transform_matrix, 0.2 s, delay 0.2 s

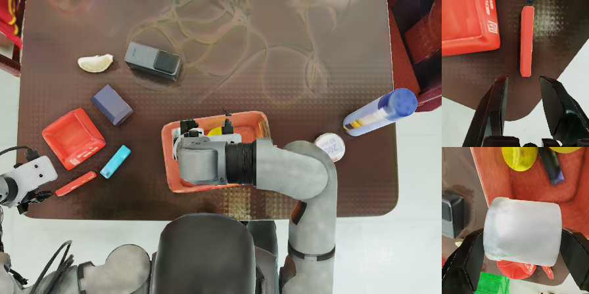R 234 61 161, 24 13 -96, -97 -2 -24, 65. L 138 371 89, 7 -23 -97, -85 -52 6, 30. Camera 144 4 849, 12 -1 -99, 3 -100 1
right matrix: 0.055 -0.970 0.238 0.234 -0.991 -0.025 0.129 0.061 -0.119 -0.243 -0.963 0.161; gripper: 0.065
left matrix: 0.518 -0.852 0.071 0.138 -0.822 -0.520 -0.232 0.371 0.234 0.062 -0.970 0.089; gripper: 0.030

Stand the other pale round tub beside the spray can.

right matrix: -0.060 -0.991 0.120 0.234 -0.984 0.079 0.159 0.045 -0.167 -0.108 -0.980 0.162; gripper: 0.024
left matrix: 0.519 -0.852 0.070 0.137 -0.822 -0.520 -0.232 0.371 0.234 0.063 -0.970 0.089
